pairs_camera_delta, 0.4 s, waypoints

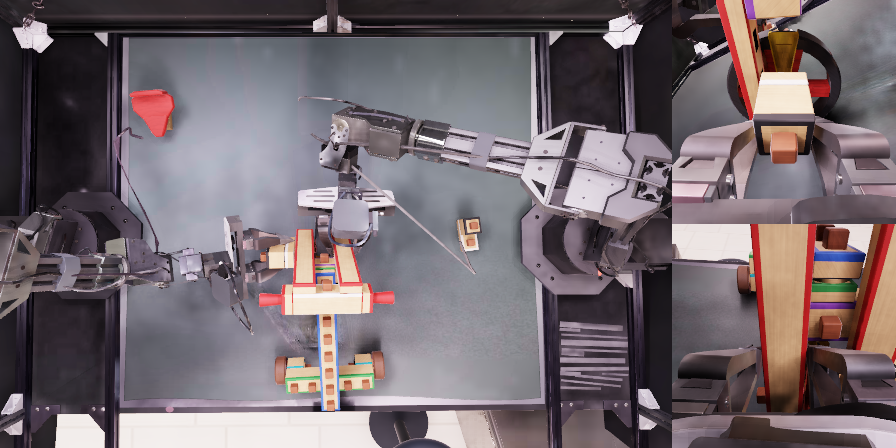R 12 46 710, -3 86 52, -100 0 -6, 31. L -89 46 777, 92 -14 36, -1 92 39, 31. Camera 846, 1 -4 -100

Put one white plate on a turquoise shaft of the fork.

R: position x=+3 y=-2 z=+9 rotation rx=+1.0 ry=+1.6 rz=-0.1 grip=-31 | L: position x=+14 y=+2 z=-7 rotation rx=+0.3 ry=-0.8 rz=+0.5 grip=-31
